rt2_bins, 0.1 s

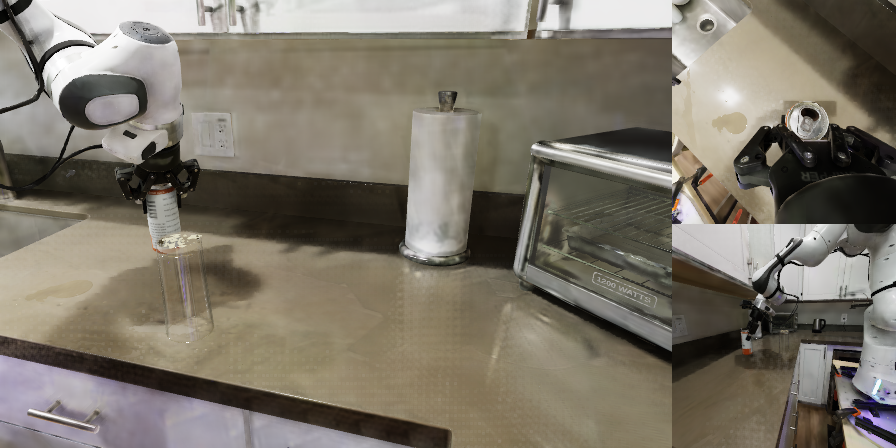R 616 107 137, 30 38 -88, 79 -62 0, 58. Camera -1 -548 426, 84 39 -37, 42 -91 0

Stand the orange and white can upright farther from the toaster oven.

0 124 139 127 128 128 131 205
